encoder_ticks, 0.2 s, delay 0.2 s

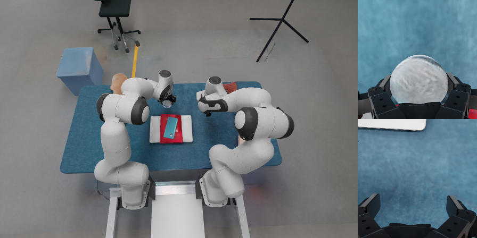R joints -74 17 74 -143 -27 144 -115, 466 -231 114, 0 1 -100, 100 3 0, 85. L joints -7 26 -13 -119 10 143 -70, 554 49 74, 0 1 -100, -4 -100 -1, 65. Camera -189 -10 1253, 46 -2 -89, -3 -100 1
1201,2239,2891,424,1735,3687,741,85,1967,2343,1903,699,2166,3680,1249,65

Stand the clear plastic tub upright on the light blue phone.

1201,2239,2891,424,1735,3687,741,85,1972,2332,1898,695,2156,3671,1259,25
